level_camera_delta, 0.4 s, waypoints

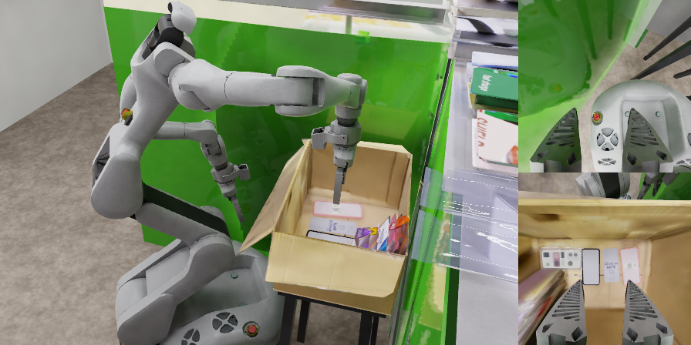R 247 915 1241, 1 100 0, 27 0 96, 99. L -85 1295 1616, 25 97 6, 24 0 -97, 119. Base. Camera 1037, 0 56 83, 100 0 0

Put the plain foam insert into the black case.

done
